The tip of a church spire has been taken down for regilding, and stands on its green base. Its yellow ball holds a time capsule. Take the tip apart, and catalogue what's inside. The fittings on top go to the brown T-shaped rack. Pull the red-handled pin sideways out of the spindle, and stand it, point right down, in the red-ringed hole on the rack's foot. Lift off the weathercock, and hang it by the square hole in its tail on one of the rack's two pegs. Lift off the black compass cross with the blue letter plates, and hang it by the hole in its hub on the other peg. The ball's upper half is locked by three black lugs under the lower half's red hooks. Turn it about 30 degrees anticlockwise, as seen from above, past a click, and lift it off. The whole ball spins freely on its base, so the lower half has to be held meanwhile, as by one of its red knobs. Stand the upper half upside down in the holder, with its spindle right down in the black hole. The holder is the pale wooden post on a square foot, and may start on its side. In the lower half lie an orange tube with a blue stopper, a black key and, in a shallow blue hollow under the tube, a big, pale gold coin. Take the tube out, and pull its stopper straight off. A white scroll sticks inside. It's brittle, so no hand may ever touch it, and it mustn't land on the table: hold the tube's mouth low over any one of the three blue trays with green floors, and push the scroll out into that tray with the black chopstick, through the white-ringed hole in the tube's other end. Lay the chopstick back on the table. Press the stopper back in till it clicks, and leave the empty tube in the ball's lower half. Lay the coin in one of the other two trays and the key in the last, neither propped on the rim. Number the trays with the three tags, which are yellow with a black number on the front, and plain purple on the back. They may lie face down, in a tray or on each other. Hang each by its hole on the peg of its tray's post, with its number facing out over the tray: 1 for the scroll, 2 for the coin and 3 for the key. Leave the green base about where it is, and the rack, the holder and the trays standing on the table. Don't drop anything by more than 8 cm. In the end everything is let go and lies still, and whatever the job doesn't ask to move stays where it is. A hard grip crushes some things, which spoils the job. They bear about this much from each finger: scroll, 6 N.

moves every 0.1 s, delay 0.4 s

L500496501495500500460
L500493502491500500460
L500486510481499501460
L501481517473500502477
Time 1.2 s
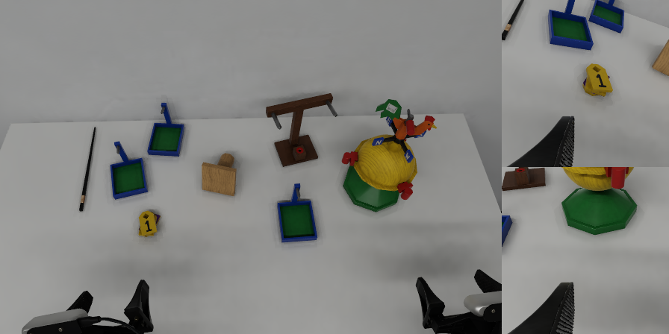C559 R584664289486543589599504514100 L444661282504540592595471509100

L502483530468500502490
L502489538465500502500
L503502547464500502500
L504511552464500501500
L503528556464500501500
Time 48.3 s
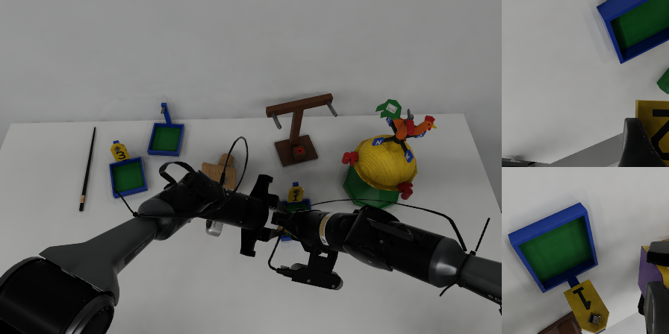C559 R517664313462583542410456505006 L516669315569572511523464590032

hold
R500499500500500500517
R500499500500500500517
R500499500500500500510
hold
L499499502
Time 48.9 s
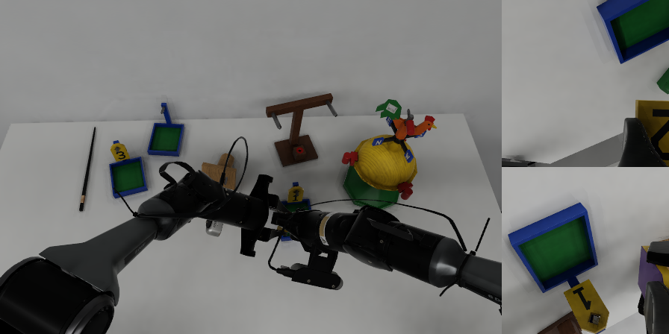C559 R517664313462583542410456505009 L516669315569572511523464590032

hold
R501494497
R503489493
R513481494501502501500 L498498503
R522474496503505501500 L497497505501498499500
R537472507508509505500 L493490515502492499500
R550473517512514508500 L489482525503485498500
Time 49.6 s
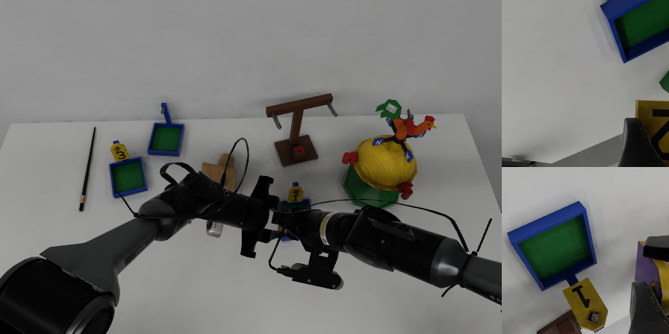C559 R518663312462582542410456505022 L517669314569572510523464590032

R558472528517517511500 L479474542504474496500
R559469533520518514500 L470468555505466495500
R556463537523517517500 L461476565503459495500
R553458539525515518500 L457486569501456494500
R550455534525511519500 L450497570500455494500
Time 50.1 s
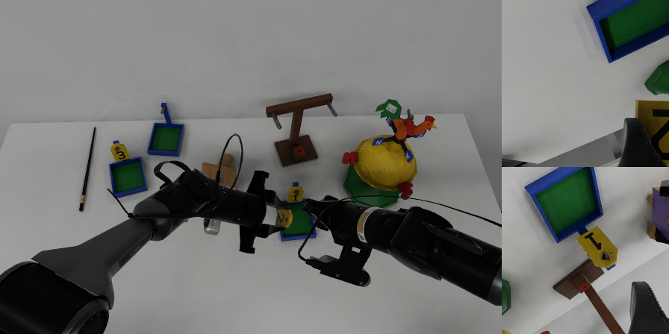C559 R531651315461574554415448511022 L515666318569571517515463592032

R549453528525507520500 L445504569500455494500
R543461514519500521500 L439509565500454493500
R536471501513494520500 L435510562501454492500
R527491495501488519500 L431509557504456491500
R524505495493486519500 L429509554505457491500
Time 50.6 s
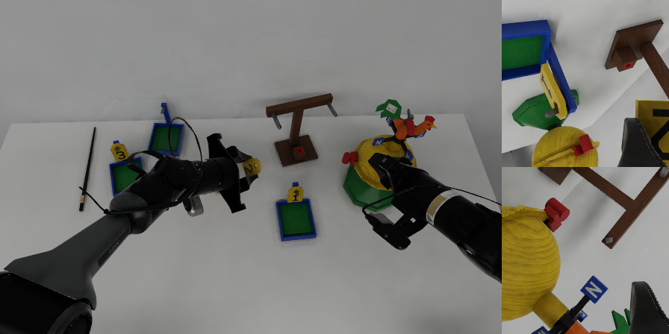C559 R556635333464541584435425509022 L497659343552566554461461584032

R518514498488487516500 L430516550506459492500
R514516500487489513500 L432524547506461492500
R507511501491493508500 L439532542506466494500
R502507501495496505500 L444536538505470496500
R499504501497497502500 L459529531504478498500
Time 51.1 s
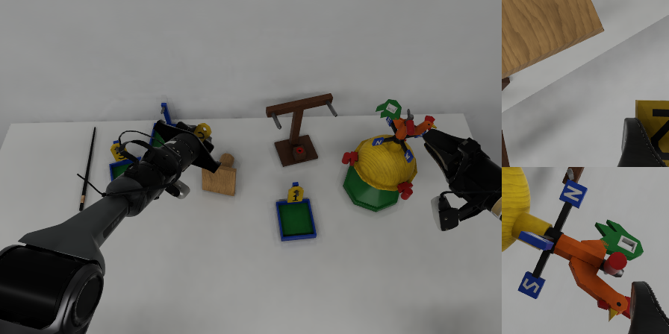C559 R572627336451521585458409498022 L470664365516560578416467543032

R499503502 L471520525503485499500
R500502502 L484510518502491499500
R500503502 L491505513502496500500
R500502501 L494502507
L495502504
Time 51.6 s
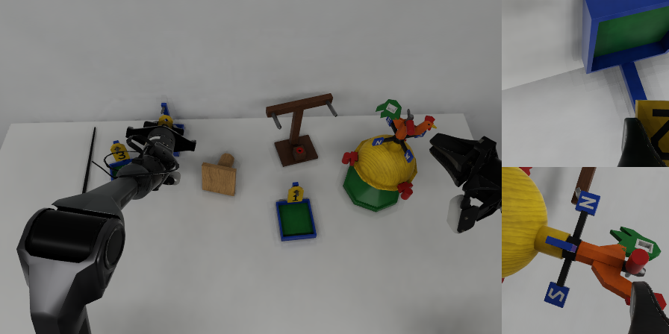C559 R575629336443523579466406503022 L448677379486556582404472503032

L495501503
L495501503
L496501503
L496501503
L496501503
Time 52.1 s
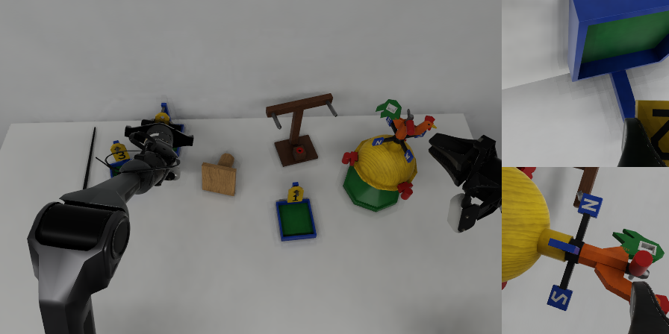C559 R575630336442524578466406504022 L446679382483555582404473498032

L497500502
hold
hold
hold
hold
L501501501
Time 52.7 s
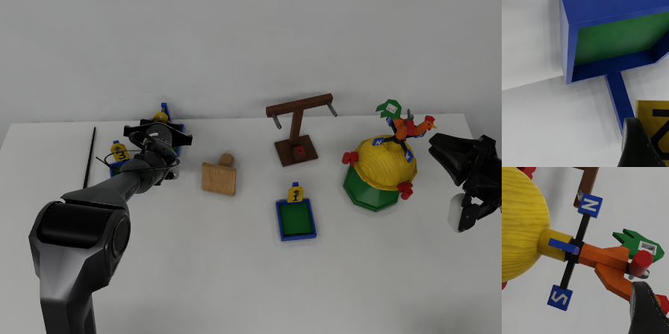C559 R575630336442524578466406504022 L445679383482555582404472497032

L501501501
L501502502
L501503504499499500500
L501502504
L501502504
L501502503
L501502503
L501502503
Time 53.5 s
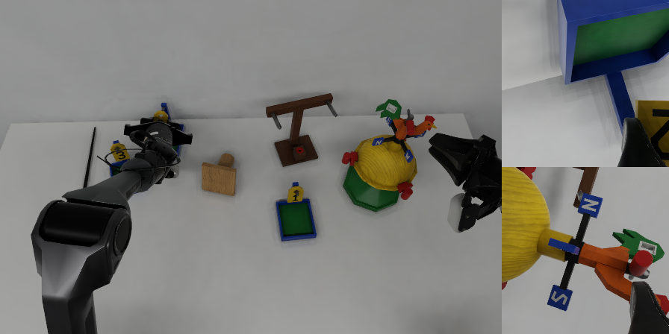C559 R575630336442524578466406504022 L445679384481554582404471497032

L501501504
L502501503
L502501502
L502502500
L503502500
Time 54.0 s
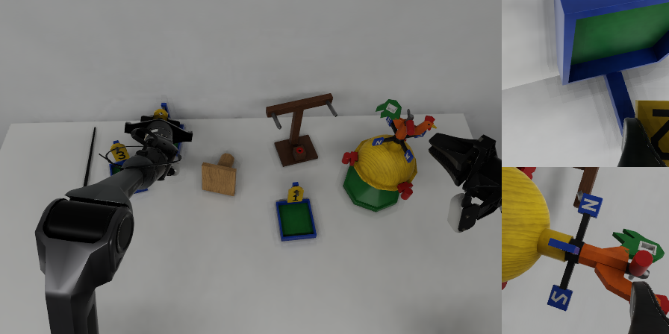C559 R575630336442524578466406504022 L444680386480554582404471496032

L503502500
L502502500
L502501499
L502501499
L502501499
hold
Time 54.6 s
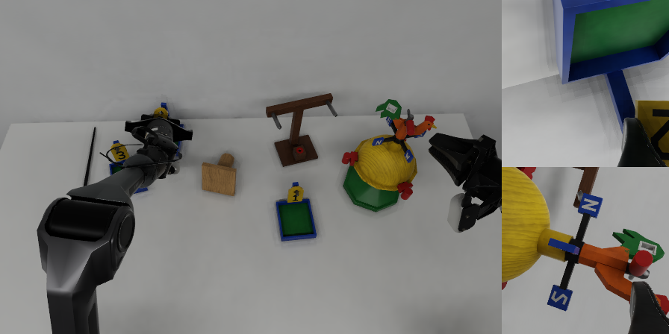C559 R575630336442524578466406504022 L444680387480554582404471496032

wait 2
L500500500
L500500501
L500501503
L500501504
L501501506
L501501507
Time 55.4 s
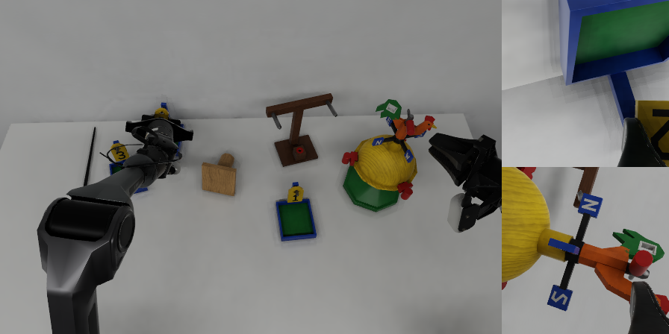C559 R575630336442524578466406504022 L445680387481555581404472497032

L501501507
L501501505
L500501503
L500501502
hold
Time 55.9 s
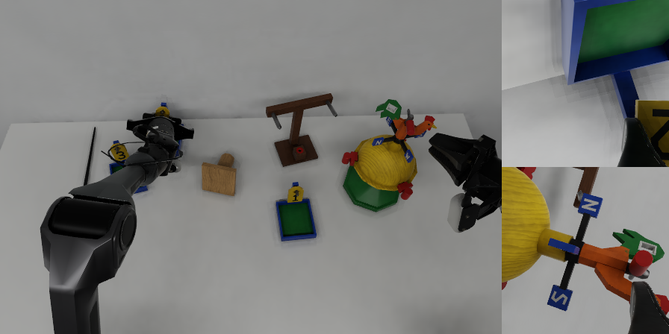C559 R575630336442524578466406504022 L445680388481555581404472497032

hold
hold
hold
hold
hold
L500500500500500500514
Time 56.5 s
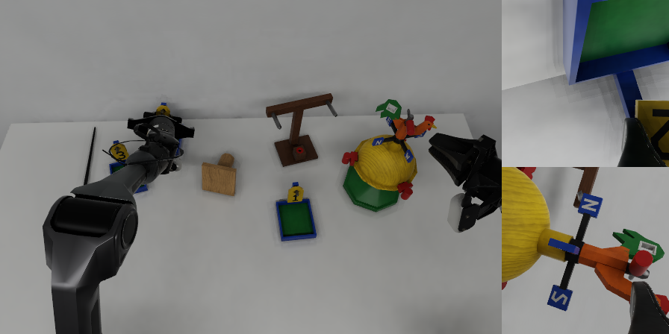C559 R575630336442524578466406504022 L445681389481555581404472497032

L500500500500500500514
L500500500500500500508
hold
hold
hold
L500498495
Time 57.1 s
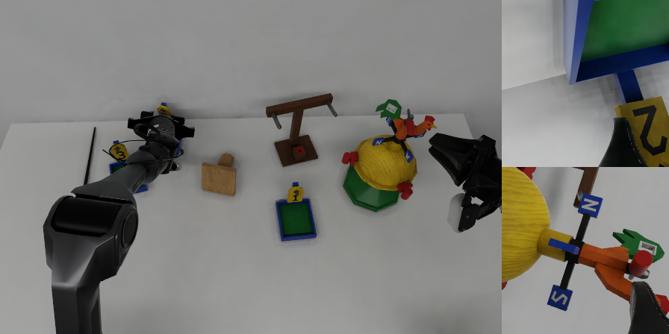C559 R575630336442524578466406504022 L445681389481555581404472497044

L501496490
L507489483500505501500
L512478480501510504500
L526464481502520509500
L538455483502528514500
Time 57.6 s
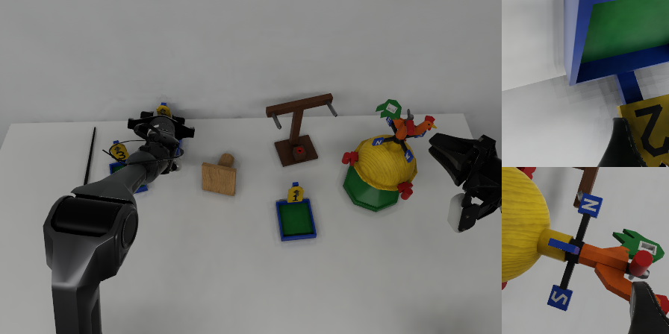C559 R575630336442524578466406504022 L445681389481555581404472497045

L548451481502535518500
L552450478503539522500
L550456475503539524500
L547462474504539525500
L544478478503538527500
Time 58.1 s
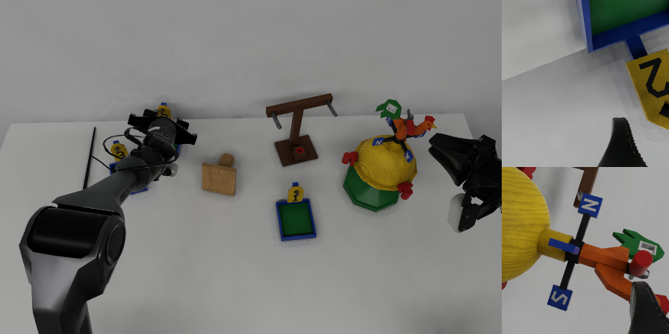C559 R575630336442524578466406504022 L453671382494554584409463517045

L542490482503537528500
L539501488503537529500
L536506491503537529500
L533514491503536530500
L530520490502536530500
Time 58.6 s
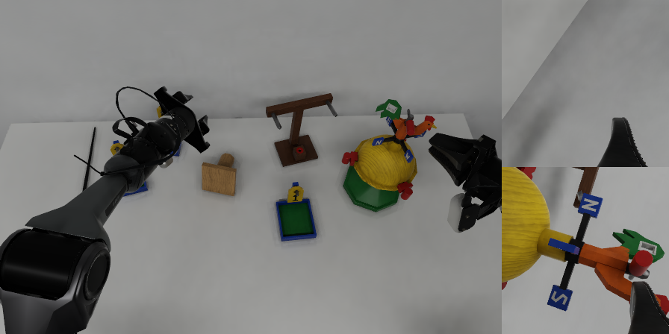C559 R575630336442524578466406504022 L470657376520555581441440555045

L526522489502536530500
L522522488502536530500
L517522487503536529500
L514522487503536529500
L510523487502537529500
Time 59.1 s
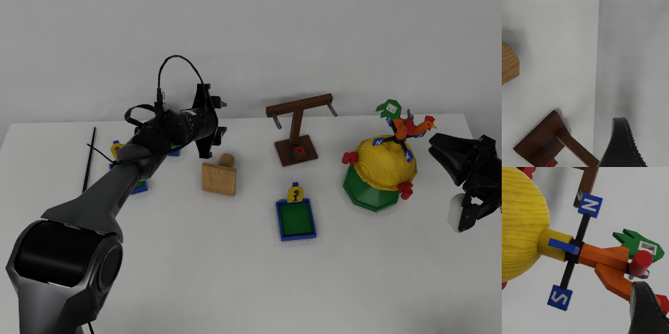C559 R575630336442524578466406504022 L485660372536566566507428569045

L507523487502537530500
L502522487501537530500
L498522487501536529500
L494521487500536529500
L491520488499536529500
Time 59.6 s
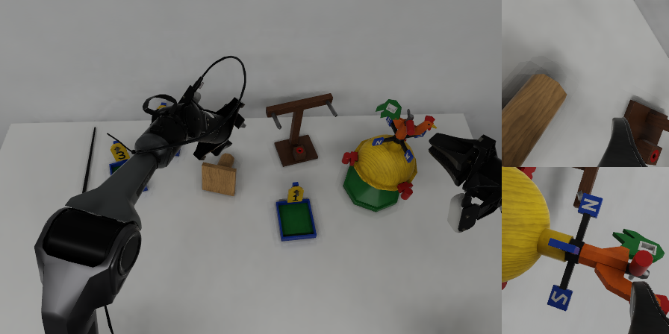C559 R575630336442524578466406504022 L491669368536581547565442550045

L488517489498534529500
L486515490497533528500
L487511492497526522500
L490508494498519517500
L494504497499511509500
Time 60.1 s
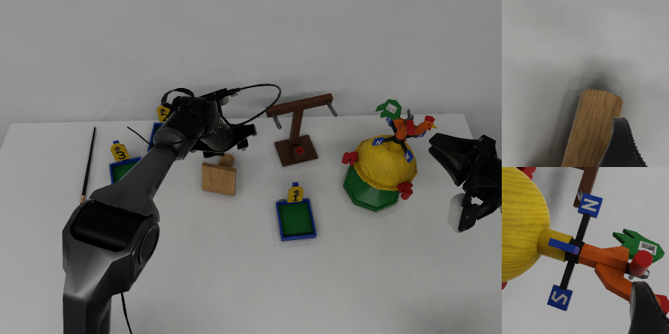C559 R575630336442524578466406504022 L489678363521593529597475507045

L499501499500505505500
L501499500500502502500
hold
hold
hold
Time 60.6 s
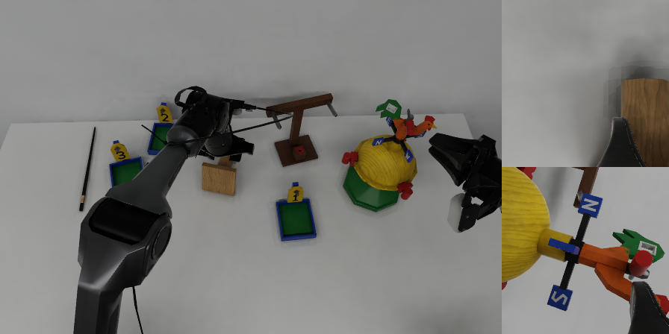C559 R575630336442524578466406504022 L484682360506598520598498479045

hold
hold
hold
hold
hold
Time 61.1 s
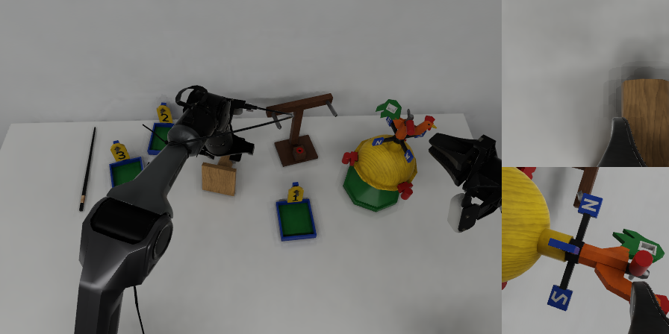C559 R575630336442524578466406504022 L484682360505598520597499478045

L499504501
L499508502
L498516504499499501500
L498522507
L499524508499499500500
L499522508
L499516507
L499510507
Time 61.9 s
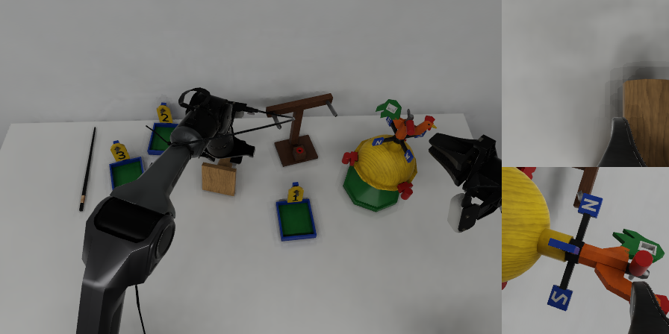C559 R575630336442524578466406504022 L484685360504598518597500477045

L498506505
L498504504
L498503503
L498502502
L498501503
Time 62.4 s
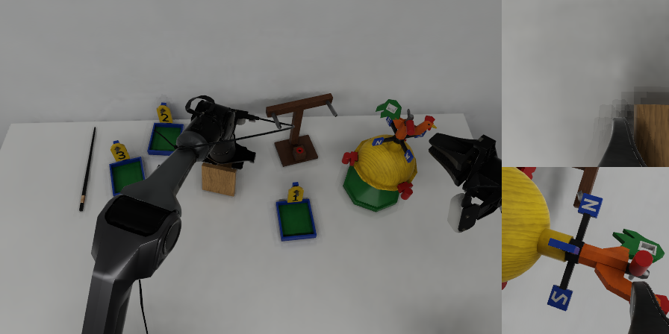C559 R575630336442524578466406504022 L485692362504598517597500477045

L497500503
L498500502
L498500502
hold
hold
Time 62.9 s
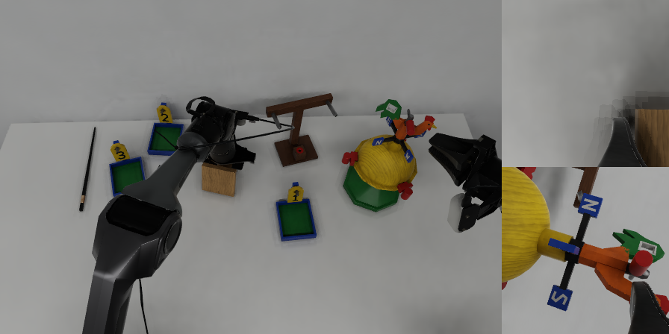C559 R575630336442524578466406504022 L485693362504598517597500477045

hold
hold
L500501499500500501460
L500501499500500501460
L500500499500500500469
L500500499500499500469
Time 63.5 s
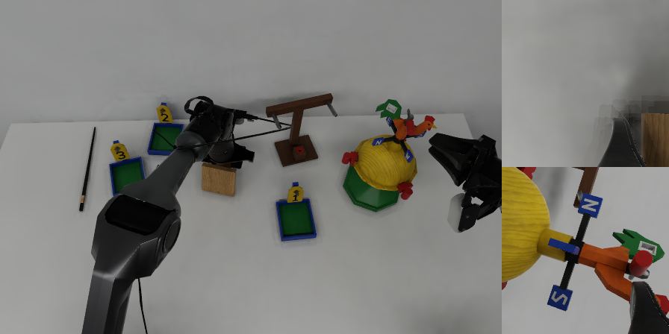C559 R575630336442524578466406504022 L484693363504598518597500478045

L500501499500500500469
L500495500
L500490500
L505480499504501497490
L510469499508502495490
L520460502517504489490
L530455504525505484490
L536461506530505482490
L537468509532504481490
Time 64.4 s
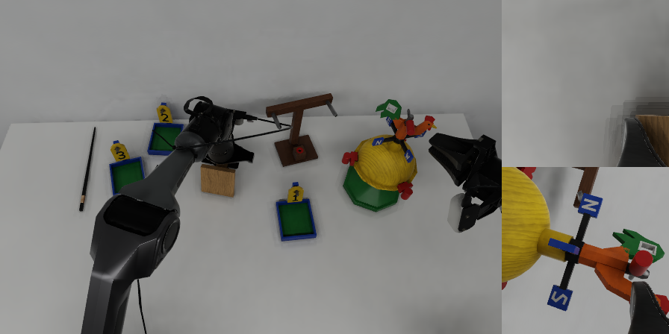C559 R575630336442524578466406504022 L484692362504598519597500478032

L531474511532502482490
L525477512533500483490
L515473509534498486490
L508469506534496487490
L499464502535494489490
